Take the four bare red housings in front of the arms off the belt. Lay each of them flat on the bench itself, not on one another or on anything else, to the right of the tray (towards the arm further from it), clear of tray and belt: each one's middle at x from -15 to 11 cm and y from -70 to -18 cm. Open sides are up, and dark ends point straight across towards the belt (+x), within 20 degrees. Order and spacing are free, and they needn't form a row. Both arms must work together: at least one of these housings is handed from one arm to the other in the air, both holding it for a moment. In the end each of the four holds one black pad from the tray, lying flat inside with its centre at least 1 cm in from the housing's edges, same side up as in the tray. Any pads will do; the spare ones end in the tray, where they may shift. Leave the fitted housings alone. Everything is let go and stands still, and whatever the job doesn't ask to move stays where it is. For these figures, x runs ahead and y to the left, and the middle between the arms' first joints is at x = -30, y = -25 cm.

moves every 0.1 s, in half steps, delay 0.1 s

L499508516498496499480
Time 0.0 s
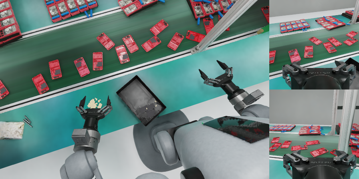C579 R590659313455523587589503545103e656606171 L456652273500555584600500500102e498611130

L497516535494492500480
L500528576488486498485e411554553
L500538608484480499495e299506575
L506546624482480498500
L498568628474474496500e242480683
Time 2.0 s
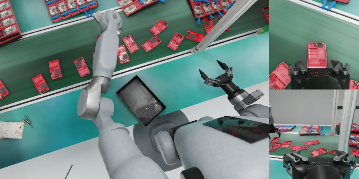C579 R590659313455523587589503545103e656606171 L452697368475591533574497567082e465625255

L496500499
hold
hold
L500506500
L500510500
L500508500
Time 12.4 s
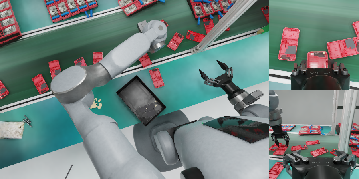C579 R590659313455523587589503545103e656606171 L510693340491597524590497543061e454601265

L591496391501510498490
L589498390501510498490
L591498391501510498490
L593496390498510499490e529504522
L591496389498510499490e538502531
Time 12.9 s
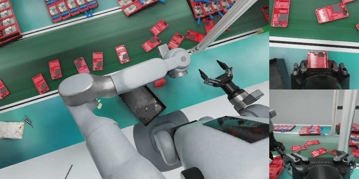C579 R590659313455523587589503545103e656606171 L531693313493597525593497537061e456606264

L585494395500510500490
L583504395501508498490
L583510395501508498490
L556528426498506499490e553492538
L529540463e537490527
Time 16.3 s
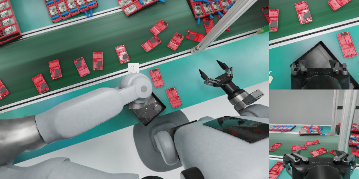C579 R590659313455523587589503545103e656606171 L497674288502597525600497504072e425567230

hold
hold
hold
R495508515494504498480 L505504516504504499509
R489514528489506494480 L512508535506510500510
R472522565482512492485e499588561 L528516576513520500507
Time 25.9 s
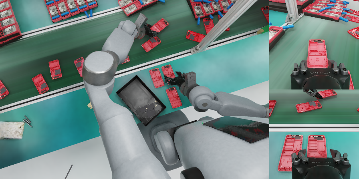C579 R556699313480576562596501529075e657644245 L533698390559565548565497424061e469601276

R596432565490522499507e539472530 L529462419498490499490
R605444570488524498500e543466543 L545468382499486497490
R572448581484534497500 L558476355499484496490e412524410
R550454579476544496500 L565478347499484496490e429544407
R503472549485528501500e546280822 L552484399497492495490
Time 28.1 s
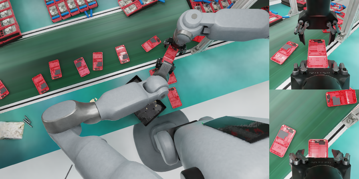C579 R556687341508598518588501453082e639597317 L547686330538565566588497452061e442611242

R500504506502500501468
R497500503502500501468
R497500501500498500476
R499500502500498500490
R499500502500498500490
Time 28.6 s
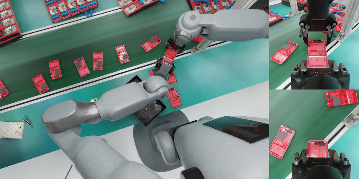C579 R556688342508598518588501453061e639596318 L547686330538565566588497452061e442611242

R499500502502500501490
hold
L502500501500500500519
L502500501500500500519
L495486490500500500515
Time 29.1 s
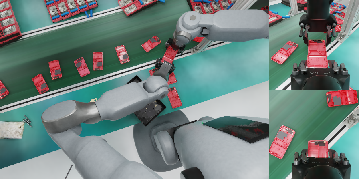C579 R556688342508598518588502453061e639596318 L547686330538565566588498452069e441610242

L489472477
R506500483500492500490 L486462472
R511502468500486500490 L492460474
R525508430498472499490 L486472460491486503477
R535514400498460499490 L479486441480474508477
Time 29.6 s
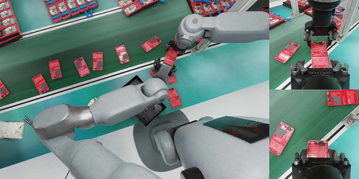C579 R558688338506598520591502460061e642596317 L543679325535566566589498455076e439608239

R544516373498452499490 L482494408470466509483
R544516365498448499490 L473494390461456508495
R547514364498448499490 L474494382458454505500
R547514364498448499490e547484478 L472492386459452503500e522476566
R546520368498450499490e538490481 L468498386458452499500
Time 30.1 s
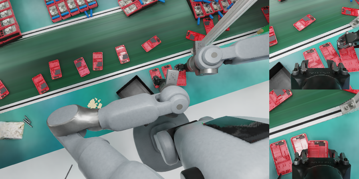C579 R569692310498598521600502501061e656595311 L534679299507587548600496493056e443614241

R543526375498454499490 L459496394460454500500
R531540413496470499490 L453516394459452497500e481422527
R517550447494484498490 L459530394461452491500
R508540484 L460556396462454488500
R506528494 L468570405467458485500
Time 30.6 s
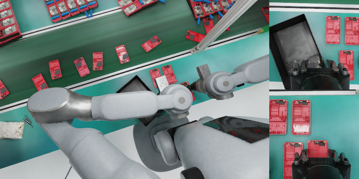C579 R576700289492598519596502529061e661595307 L525683270499599513593496538056e440597251

R502514501500502500514 L478566444480474491500e476496458
R500506500500502500513 L488554479492490498500e496490499
R500502500500500500511e491496508 L494528498
Re491494508 L495512496
hold
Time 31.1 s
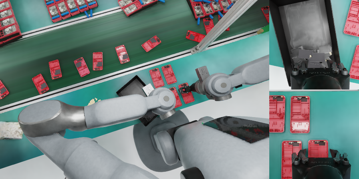C579 R577703289492598519596502529073e661596307 L521695260504600501586496552056e435598242

hold
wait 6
L498504499
L498510499
L496512499
L496512499e503488516
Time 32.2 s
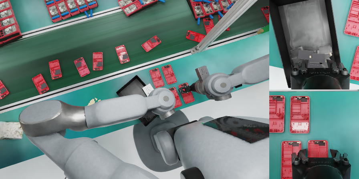C579 R577703289493598519596502529073e660595308 L521696260504600501585496552056e435598242

L496512501e503484518
L495510503
L497508501
L499506502
L500506500
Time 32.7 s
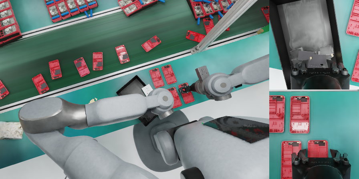C579 R577703289493598519596502529073e660595308 L521698260503600501585496552056e436596244

L499508497e504492512
L501508498e504492514
L500500500
hold
L500498500
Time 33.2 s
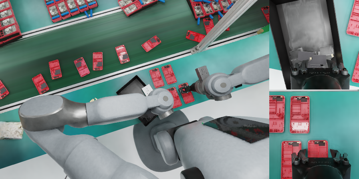C579 R577703289493598519596502529073e660595308 L521699260503600501586496552056e436595246

hold
L500498500500500500476
L500496500500500500476
L500498500500500500483
L500498500500500500491
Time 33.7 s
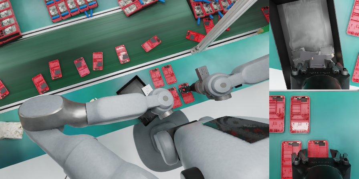C579 R577703289493598519596502529073e660595308 L521699260503600501585497552043e436595246

L500498500500500500491
L500498500500500500491
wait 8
R499484502 L500480500
R501468503 L500460500
R520440530513490504517 L508420507
R537422554525480508517 L514390509
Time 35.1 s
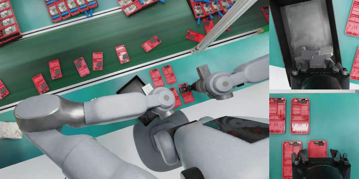C579 R577698291492598520595501530076e664592305 L521693260503600500585498552043e437593248

R559424572530474512512 L555410531505508497490
R567432583534470518500 L588450546503514499490
R579444585532472517500 L612494558500514500490
R579450581530476516500 L617522572502512501490
R560464562522486511500 L619542567500512500490
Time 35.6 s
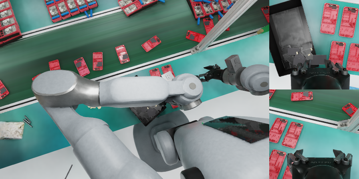C579 R590682311469585542583503556090e690575281 L540679269504600501590496544043e450592265

R548480541513494506500 L619550567500512500490
R521490520505496504500 L617554568500512500490
R514498509 L615556567502512501490e619556535
R503498503 L582558552501508503490e589556512
L553560532
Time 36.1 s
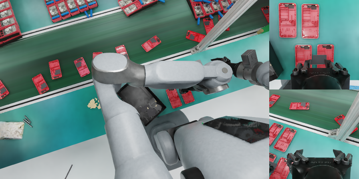C579 R597678318463580546580502561090e698570262 L569691284504600501595496532043e478602280

L519546519
L506532506
L499516502
L502508501
L502502501
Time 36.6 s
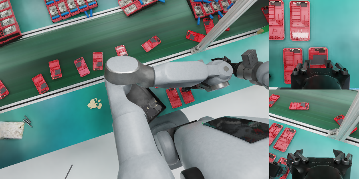C579 R598678318463580546580502560090e698570262 L574699287503600501595497532043e485608280

hold
hold
L501502498500502500514
L501502498500502500514
L500502500500500500511
hold
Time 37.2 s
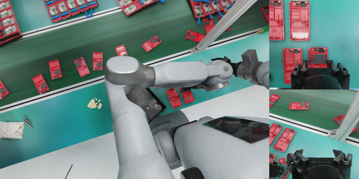C579 R598678318463580546580502560090e698569262 L574699287503600501595497532053e485607280

L494482498
L489466494
L449450477501498498500
L410448460501496498500
L383454445500494500500e381474452
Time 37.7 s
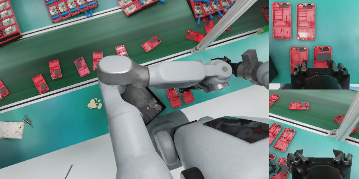C579 R598678318463580546580502560090e698569262 L567693284503600501594497533055e478604278

L384458437500496500500
L378462435498496499500
L378464435501496498500
L378480435501494498500
L379494433500496500500
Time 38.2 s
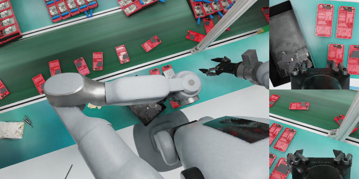C579 R598678318463580546580502560090e698569262 L535684270503600501592496539055e447596260

L387524440500496500500e411458380
L399546444498496499500
L437550460
L477546482
L497526497
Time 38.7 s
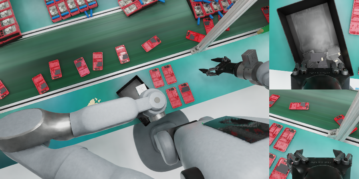C579 R598678318463580546580502560090e698569262 L512692259503600501591496542055e430589236

L496510499
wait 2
L502504501
L506506502500498500500
L508508502
L507508504
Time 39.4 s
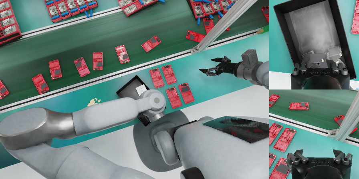C579 R598678318463580546580502560090e698569262 L513695259503600501590497542055e430591236

L503510503
L499512502e504492514
L498512499e502490513
L497508503
L497508501
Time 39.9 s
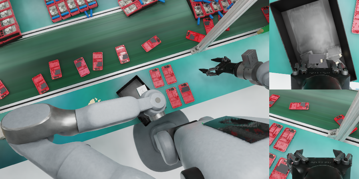C579 R598678318463580546580502560090e698569262 L514698259503600501590497543055e431591239

L497506501
L498508499
L500508500
L498508499
L498506499e501492509
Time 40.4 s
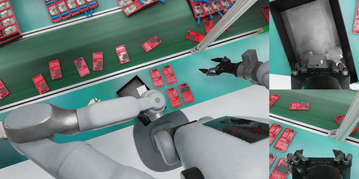C579 R598678318463580546580502560090e698569262 L514700259503600501590497543055e432591239

L498508499e503492509
L497506501
L500500500
hold
L500498500
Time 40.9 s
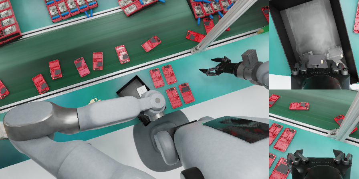C579 R598678318463580546580502560090e698569262 L514700259503600501590497543055e432591241

L498496499
hold
L498496499500500500477
L498496499500500500477
L498496499500500500483
L501498498500500500491
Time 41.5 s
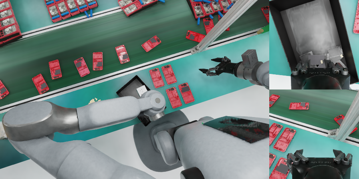C579 R598678318463580546580502560090e698569262 L514700259503600501590496543043e432590240

L501498498500500500491
L500498500500500500491
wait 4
L500480500
L500460500
L514426521
L526404536500504500490
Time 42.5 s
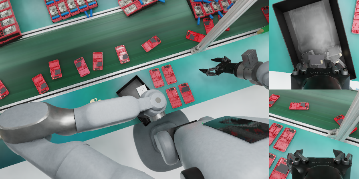C579 R598678318463580546580502560090e698569262 L513694258503600500590497543043e432588242

L553428583503508499490
L573462612503508499490
L576492634504506499490e574528600
L575506636504506501490e581536588
L576526628500504500490
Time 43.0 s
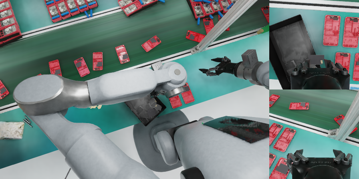C579 R598678318463580546580502560090e698569262 L529682281503600501593497537043e443587260

L576536628500504500490
L568546626500504500490
L571550624500504500490e601550552
L549554594e579556528
L532558563499498502490
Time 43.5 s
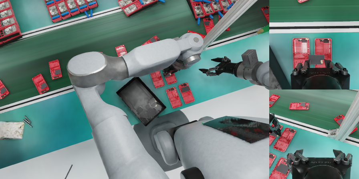C579 R598678318463580546580502560090e698569262 L548691310504600500595496531043e465596276

L511546531
L504532512
L497518501e501520492
L502508501e501516492
L503500499
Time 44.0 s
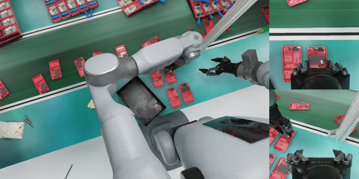C579 R598678318463580546580502560090e698569262 L550699316503600500595497531043e473602278

hold
hold
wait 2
L502502501500500500514
L500502500500500500514
L500500500500500500511
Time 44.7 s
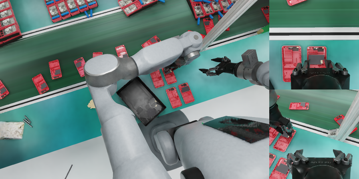C579 R598678318463580546580502560090e698569262 L551699316503600500595497531048e473603277

hold
L497482495
L496464488
L479450449497500497500
L463448408493500496500e427492459
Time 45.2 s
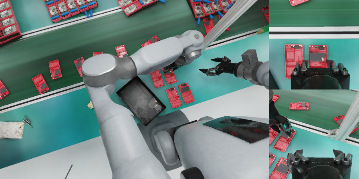C579 R598678318463580546580502560090e698569262 L549695313503600500595497532055e469601276

L449456380490502497500e417494445
L455460367491504495500
L450466364491502495500
L450466364490502497500
L449482361489504496500
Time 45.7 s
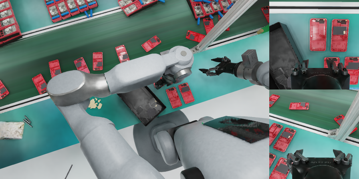C579 R598678318463580546580502560090e698569262 L535685285506600492594497533055e450599262

L449496361489504494500
L453526369490502497500
L459546381490502497500e455492426
L477552423492500498500e476496458
L488546467
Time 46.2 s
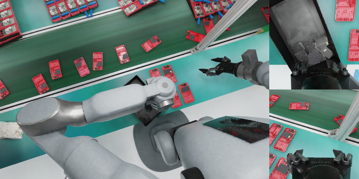C579 R598678318463580546580502560090e698569262 L523690255508598484595497532055e436597243

L499526491
L497510495
hold
hold
L503504499500494500500
L505508497500488500500
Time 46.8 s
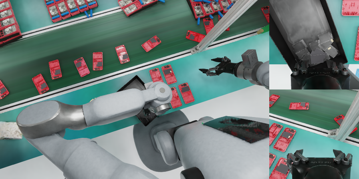C579 R598678318463580546580502560090e698569262 L523695253508598484595497533055e435598241

L507510498500484500500
L506510500500482500500
L504510501500488500500
L500512500
L499510502
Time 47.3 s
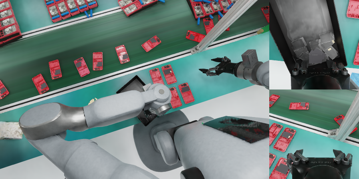C579 R598678318463580546580502560090e698569262 L524697252510598485590497543055e435600240

L498510499e501492509
L500508500e501492509
L499506502
L499506502
L500508500
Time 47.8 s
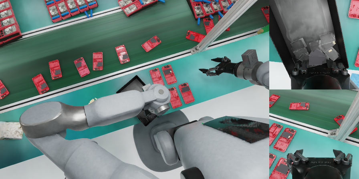C579 R598678318463580546580502560090e698569262 L524699252510598485590497543055e435599241

L501508498
L500500500
hold
L500498500
hold
L500498500500500500477
L500496500500500500477
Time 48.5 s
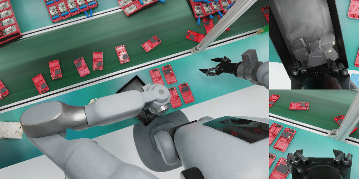C579 R598678318463580546580502560090e698569262 L524699252510598485590497543053e435599241

L502498501500500500483
L502498501500500500491
L502498501500500500491
L499498502500500500491
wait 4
L500480500
L500460500
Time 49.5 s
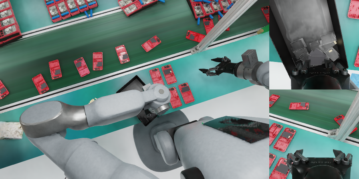C579 R598678318463580546580502560090e698569262 L524698252510598484590498543043e435599242

L506420506
L511390510
L546412545505504497490
L576448569503508499490
L594498586500508500490
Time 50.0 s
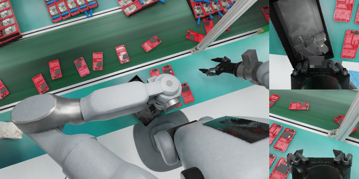C579 R598678318463580546580502560090e698569262 L530679257510598484591497541043e438594248

L593532600502506501490e597546591
L588562592502504501490e598556568
L582578584500504500490
L555580558
L531574540
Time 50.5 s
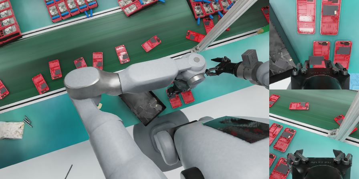C579 R598678318463580546580502560090e698569262 L553689278510598485594495534043e460604269

L510552516
L503532505e513524494
L498516499e504516493
L501506498
hold
